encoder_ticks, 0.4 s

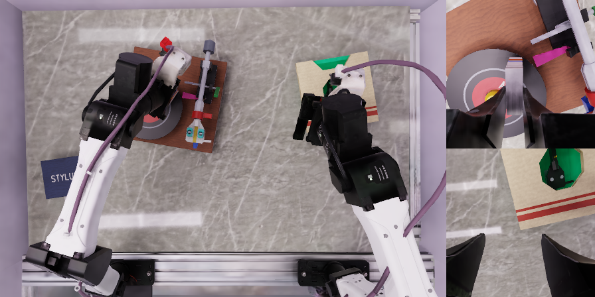R joints 16 104 98 -52 12 19, 420 -205 190, 56 -5 -83, -9 -100 -1, 69. L joints -16 125 117 -53 8 16, 485 147 138, 43 -28 -86, -56 -83 -1, 18. Camera 359 1 856, 0 1 -100, 0 -100 -1
2230,3230,3158,1454,2181,2262,69,1861,3468,3380,1441,2144,2229,18

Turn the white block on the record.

2230,3230,3158,1454,2181,2262,70,1863,3465,3343,1458,2167,2257,0
